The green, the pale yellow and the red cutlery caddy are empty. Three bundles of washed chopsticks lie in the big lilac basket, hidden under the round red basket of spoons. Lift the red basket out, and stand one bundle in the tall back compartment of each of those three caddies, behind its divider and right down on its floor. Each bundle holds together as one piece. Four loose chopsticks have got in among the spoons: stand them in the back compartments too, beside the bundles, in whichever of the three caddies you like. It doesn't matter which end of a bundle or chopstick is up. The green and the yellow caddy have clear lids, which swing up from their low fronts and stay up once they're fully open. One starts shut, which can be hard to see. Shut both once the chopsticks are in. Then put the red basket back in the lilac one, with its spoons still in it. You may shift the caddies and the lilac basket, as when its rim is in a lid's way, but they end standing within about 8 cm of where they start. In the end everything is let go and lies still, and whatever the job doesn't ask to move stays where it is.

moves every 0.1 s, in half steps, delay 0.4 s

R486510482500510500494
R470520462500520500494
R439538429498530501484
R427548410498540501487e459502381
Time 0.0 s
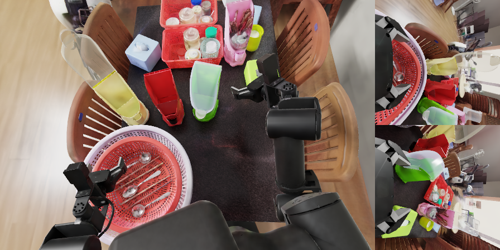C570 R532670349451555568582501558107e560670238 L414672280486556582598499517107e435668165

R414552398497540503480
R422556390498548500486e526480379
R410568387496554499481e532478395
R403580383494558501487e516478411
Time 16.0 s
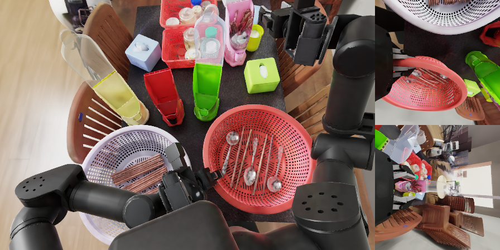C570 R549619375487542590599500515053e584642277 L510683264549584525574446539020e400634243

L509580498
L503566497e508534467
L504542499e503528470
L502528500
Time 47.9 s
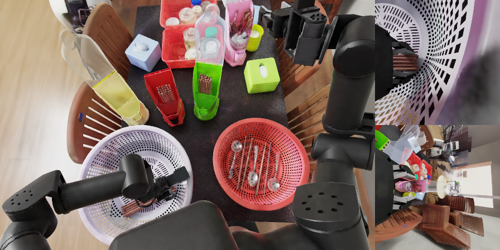C570 R549619375487542590599500515053e584642277 L458728256512599506547500412048e387631233

L458416554524464487490e455476417
L456418555522458487490
L453420556522456487490
L451420558523458489490
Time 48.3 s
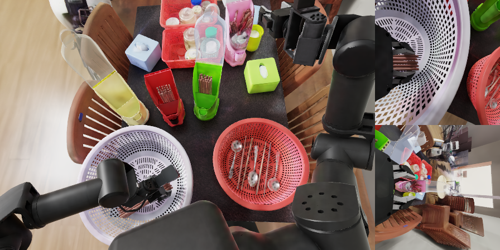C570 R549619375487542590599500515053e584642277 L454712261523595520557504418048e378624222

L449420556523458489490
L449418557523458489490
L449418557521458489490
L451416558523458489490
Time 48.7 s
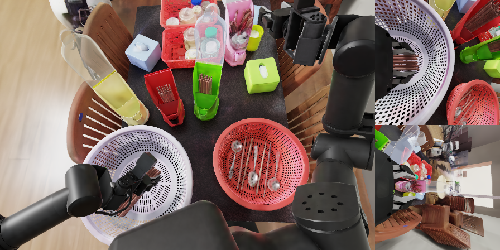C570 R549619375487542590599500515053e584642277 L445695273521588541579509440048e371618208

L448416559523456489490
L451418556521458489490
L451418558523458489490
L451416558523458489490e501504494
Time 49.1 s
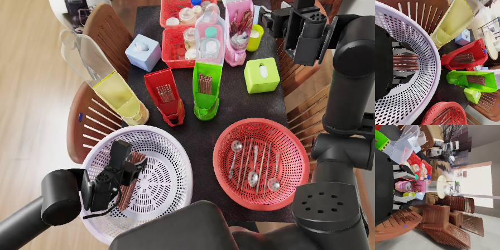C570 R549619375487542590599500515053e584642277 L434678285512579561595509469048e368613199

L460434544519468490490e502508500
L473454533514476493490
L486480515505486497490
L496494507
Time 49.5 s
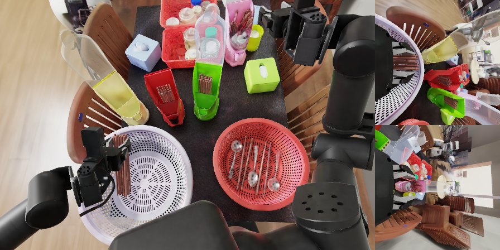C570 R549619375487542590599500515053e584642277 L424661296496567574600504502048e367611196

hold
hold
hold
hold
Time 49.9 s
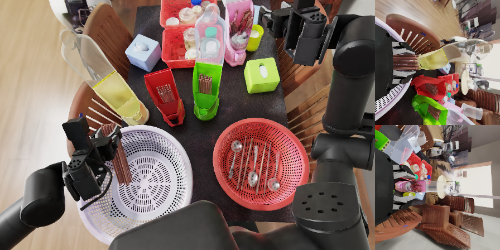C570 R549619375487542590599500515053e584642277 L420656300490563577599501512048e367612197

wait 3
L503488513508494502490
L506476526513486505490
L512466544520476509490
L514456559528468513490
L520454562530466512490
L520454562530466512490
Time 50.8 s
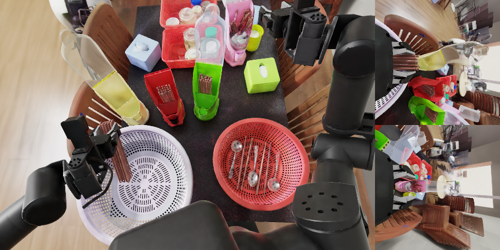C570 R549619375487542590599500515053e584642277 L420652303484559579598502518048e369615202

L511458563531470510490
L512478536515480506490
L505484530511472505490e701716502
L477482544519462505490e678648515
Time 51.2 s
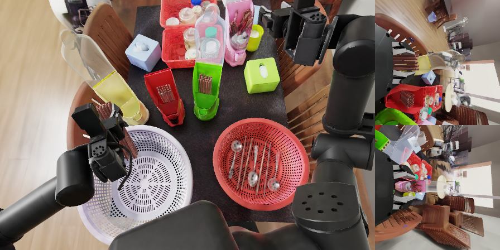C570 R549619375487542590599500515053e584642277 L422641316458538583590504543048e379628217

L466494555520464501490e613562526
L467492566520478509490
L462492569519488513490
L445502573519494517490
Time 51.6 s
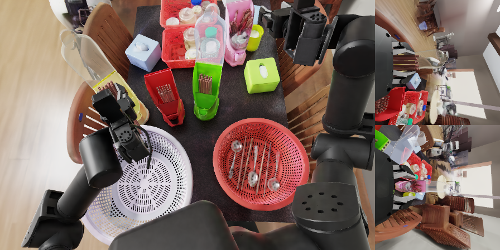C570 R549619375487542590599500515053e584642277 L424633327443519580582503558048e400651225

L436508575519498517490e503494513
L443526558511498515490e507500506
L457538541508498508490
L478552521505498505490
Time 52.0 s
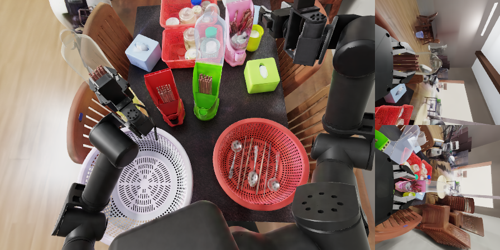C570 R549619375487542590599500515053e584642277 L416631341434502575575498566048e411656229

L494564507
L504578499
L505586497
L505592497496500499490
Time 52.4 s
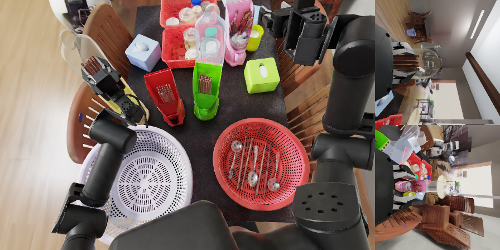C570 R549619375487542590599500515053e584642277 L406637351433491574574499567048e412656230

L504596499
L502596499496500499490e518508500
L503596497e519504505
L502578499496500499490
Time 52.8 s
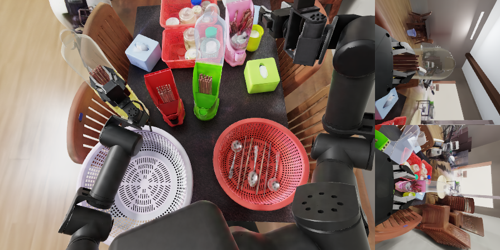C570 R549619375487542590599500515053e584642277 L406653351433492574574499567048e416658229

L504564501
L504542501
L502532499
L502512499
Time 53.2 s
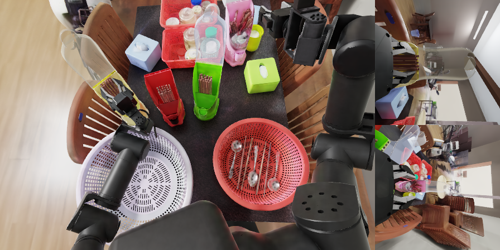C570 R549619375487542590599500515053e584642277 L406671351433494574574499567048e420660229

L502504499e491496502
L504500501e489496501
L502498500
L502498500
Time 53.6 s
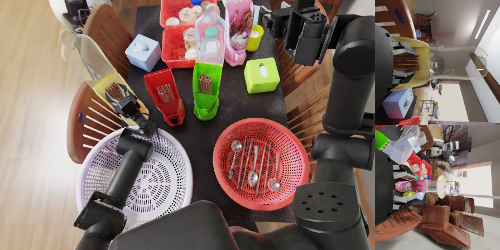C570 R549619375487542590599500515053e584642277 L406677351433495574574499567048e423660231

hold
hold
R501522480491500502500 L500500498498500500514
R499546461483502504500 L500500500498502500506
